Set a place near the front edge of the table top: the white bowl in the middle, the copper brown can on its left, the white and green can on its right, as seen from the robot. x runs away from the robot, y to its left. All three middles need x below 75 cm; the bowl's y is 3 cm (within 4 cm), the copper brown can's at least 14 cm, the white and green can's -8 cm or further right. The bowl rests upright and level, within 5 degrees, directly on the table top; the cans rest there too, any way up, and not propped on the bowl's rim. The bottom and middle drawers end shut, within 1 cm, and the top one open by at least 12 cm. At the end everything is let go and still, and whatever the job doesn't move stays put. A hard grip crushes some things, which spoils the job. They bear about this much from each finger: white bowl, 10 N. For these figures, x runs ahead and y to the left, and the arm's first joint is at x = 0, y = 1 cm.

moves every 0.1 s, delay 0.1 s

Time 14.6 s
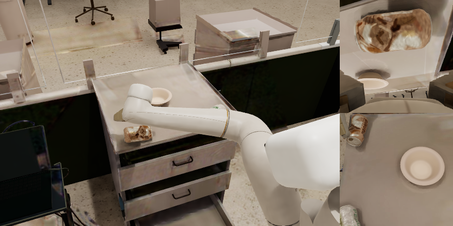C537 R464673472482574564598516508149e560640389

R514493549500512523500e515503508
R513496548500512523506e513504508
R513495547500512523506
R514496547500511523505
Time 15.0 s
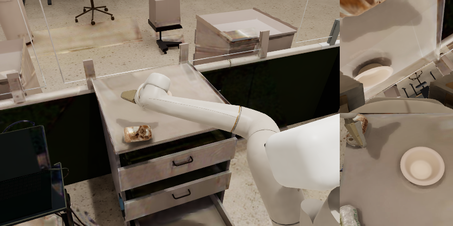C537 R467670491468566568586551491154e566642393

R514496548501511524500
R513497547500512523500
R512497546500511523500
R512497547501511523500
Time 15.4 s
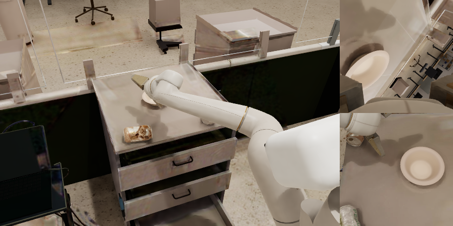C537 R471667510458551575559578480156e568647398

R514497548500512523500
R513498547500511523506
R512498547500510522506
R511499538500508516500
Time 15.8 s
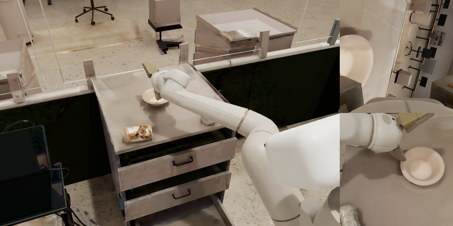C537 R475665529455536582525593473161e567655404

R508501528500506511500
R504500514500503506500
R502501505
R501499501
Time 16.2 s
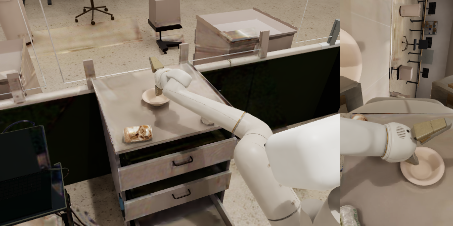C537 R476665536456532584514595472162e565660408

R502499501
R501499501
R501499501
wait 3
R500501501
R499503501
R499505502
R500505502
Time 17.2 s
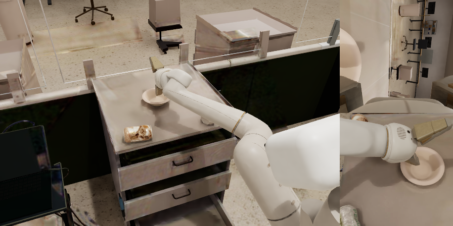C537 R476666537456531584514595472162e565661408

R500505502
R500505502
R499506502499500499500
R500506502
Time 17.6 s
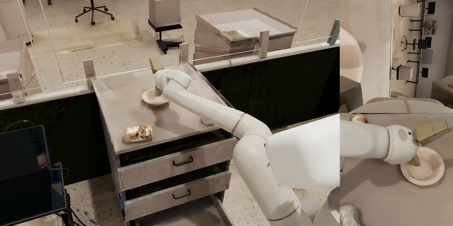C537 R477668538456532584514595471162e564661409

R499505502
R499505501
R499505501
R499505501
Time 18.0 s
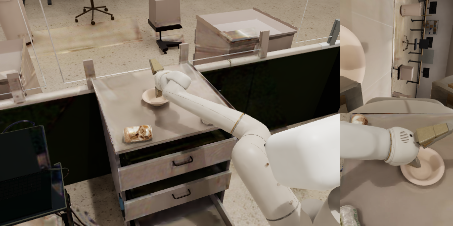C537 R476669538456532584514595471162e564662409

R499507502
R499507502
R499506502499500499500
R500505502
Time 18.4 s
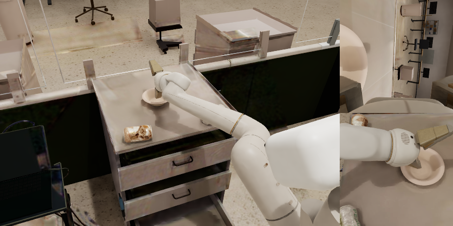C537 R476672539456533584515594471162e563663410

R499505502
R498505501
R499505501
R499504501
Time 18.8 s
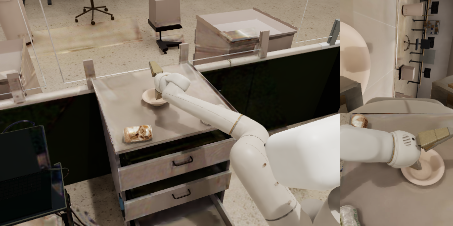C537 R476673540456533584515594471162e563664410

R498506501
R499507502
R499506502499500500500
R500505502
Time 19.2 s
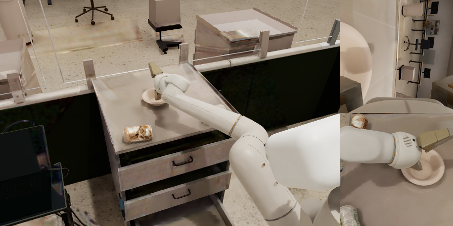C537 R475675540456533583515594470162e562665411

R500505502
R499506502
R499505502
R500504501
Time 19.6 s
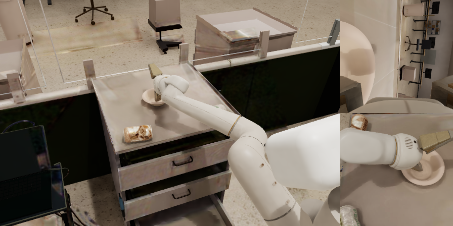C537 R475677541456534583515594470162e562666411

R500503501499500500500
R500505501
R500504501
R500504500
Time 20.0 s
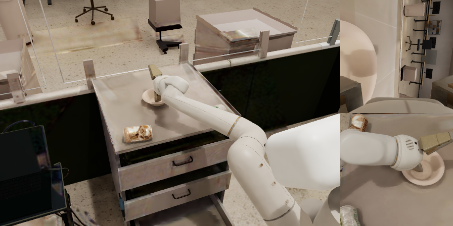C537 R475678541456534583515594469162e562667412

R500504500
R500505499
R500506499
R500500500
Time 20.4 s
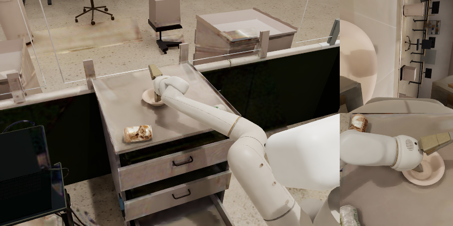C537 R475678541456534583515594470162e562667412

R500500500500500500500
hold
R499502499
hold
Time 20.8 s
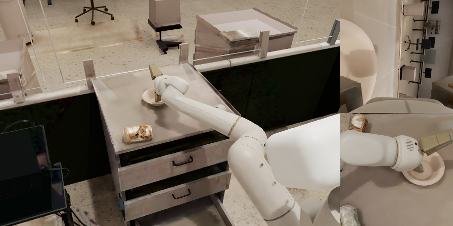C537 R475678542456533584515594470162e562667412

hold
R501501494498500499500
R503499490497500498500
R507500484495500497500
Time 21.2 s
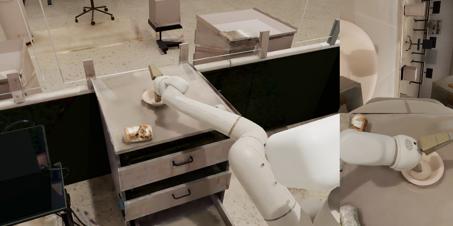C537 R475678539457536583516593468162e563665411

R510501479494500497500
R511501476494500497500
R511502475494500497500
R511502475494500497500
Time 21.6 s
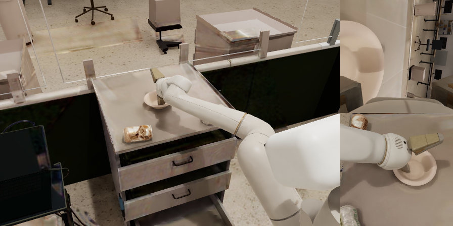C537 R479679530459545579520589459161e569658407

R511502475494500497500
R511502475494500497500
R512502474495500497500
R512502474495500497500
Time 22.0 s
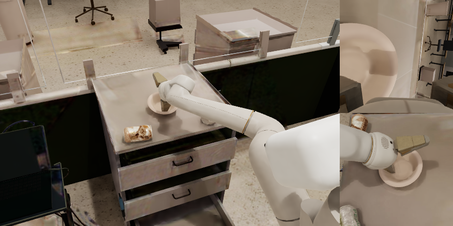C537 R484681519461554575524584452161e575651402

R512502474495500497500
R512501474495500498500
R512501473495500498500
R513501473496500498500
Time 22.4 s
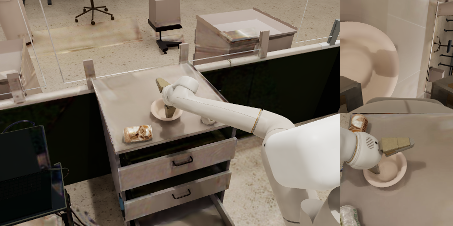C537 R489683508463561570528579446162e582646397

R513500473497500498500
R513500473497500498500
R513500473497500499500
R513499474498500499500
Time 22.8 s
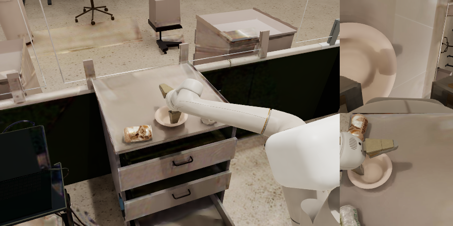C537 R493684497464565567530576442162e588641392

R513499474498500499500
R510499478
R508499484
R505499492
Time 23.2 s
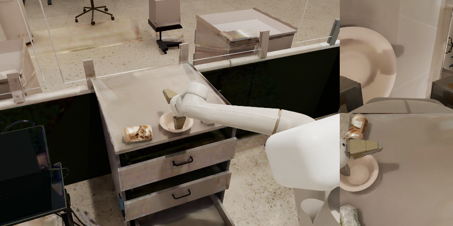C537 R497684488465567565530574440162e594638387

R502498498
hold
hold
hold
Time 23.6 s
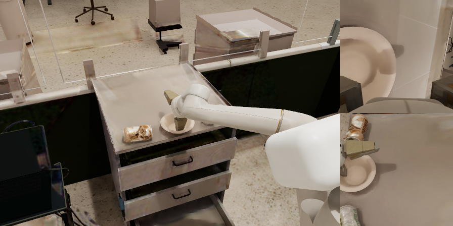C537 R498684487465567565530574440162e595637386

R500485501
R499472502
R503462495498501499488
R509461486496502498488
R521478469493503498460
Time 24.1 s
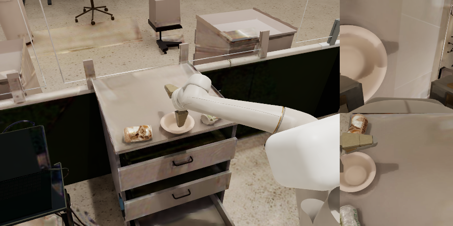C537 R500672485468570563531571437151e596635384

R531499454490503496463
R537507449490504495460
R537507449490504495460
R538513451490504495460
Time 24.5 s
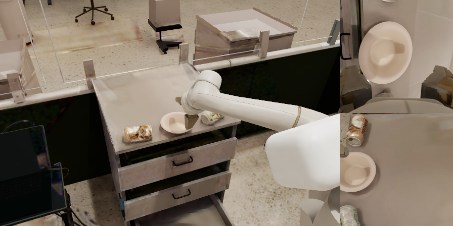C537 R514674464476582553532558425090e604631375

R538519454491505494460
R537532462493505493460
R533541468496504494464
R529551479499503494472
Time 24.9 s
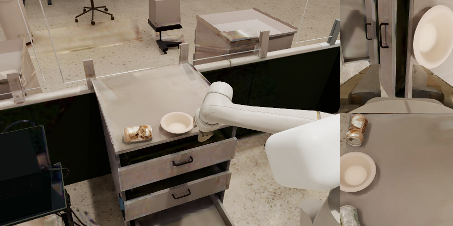C537 R528687447487588545531547417031e612628366

R526555488501503493485
R522560494502502493492
R519561498503502494500
R519564499503502493495
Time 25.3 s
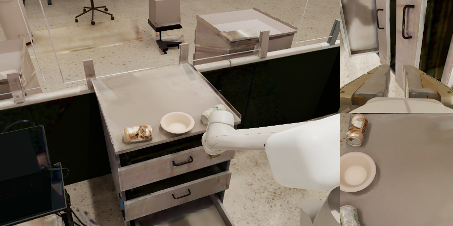C537 R537710444496587549531547418014e614628364

R518564499503502493500
R517564497502501494500
R516565495502501494500
R515565494501501495500
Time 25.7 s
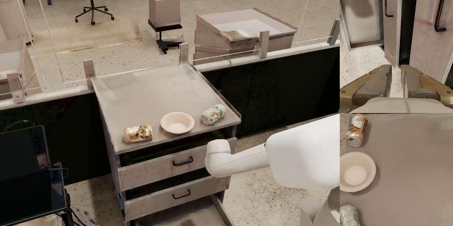C537 R545736444505584553532549419010e610631371

R513565491499500496500
R513565489498500496500
R512565487498499496500
R511565484497499498500
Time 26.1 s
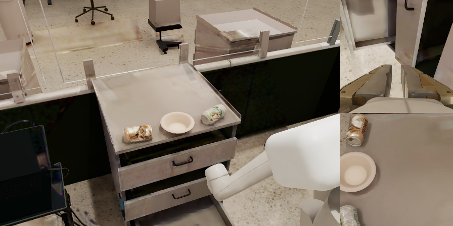C537 R550762441509584553534548419010e603638383

R511565481495499499500
R510564479494498499500
R510564478494498499500
R510564477494498500500
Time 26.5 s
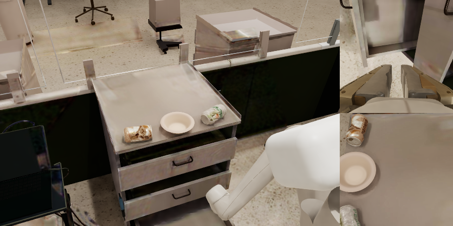C537 R553787434508587549535543417010e595649397

R510564476493499500500
R511564475493499500500
R510564475493498501500e493552534
R510563477494499501500e496556532
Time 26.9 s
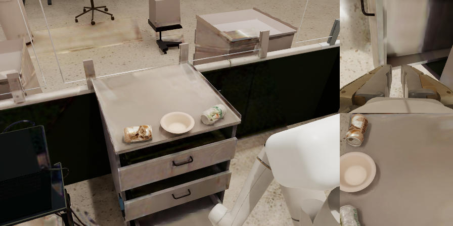C537 R556812425505591541538537415010e589667411

R509562481495500502500
R507561484497499503500
R508560487500499503500
R506559490502499504500
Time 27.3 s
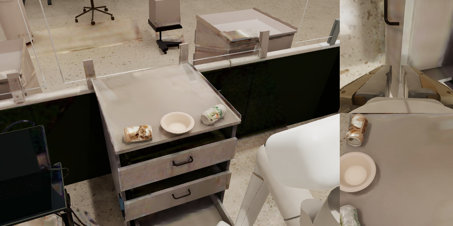C537 R558836420499592540537538415010e588691421

R505558492502499504500
R505549495502500504500e510559510
R504539498503500503500e513550506
R505521499
